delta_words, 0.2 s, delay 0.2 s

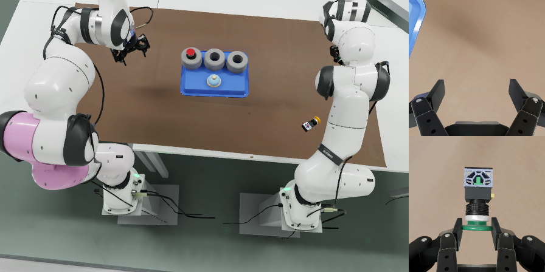R 687 1098 834, 18 93 -33, -87 0 -49, 40. L -281 905 675, 0 100 0, -88 0 -48, 84. Camera 1117, 1 94 35, 100 -1 0

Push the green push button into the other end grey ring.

R left 40 up 59 near 4 tipaway 1 ccw 3 tipleft 6 close 40 L right 0 open 1
